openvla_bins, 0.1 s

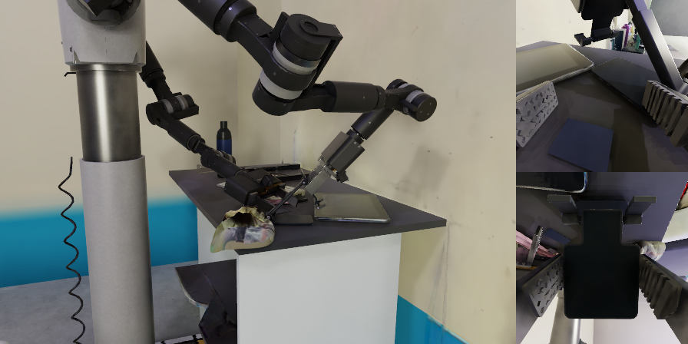R 123 29 975, -66 73 16, -5 17 -98, 64. L 63 83 1053, 72 43 -55, -66 18 -73, 80. Camera 301, 0 -98 -18

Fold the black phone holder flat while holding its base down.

131 130 128 127 130 115 144 128 128 128 128 128 128 255
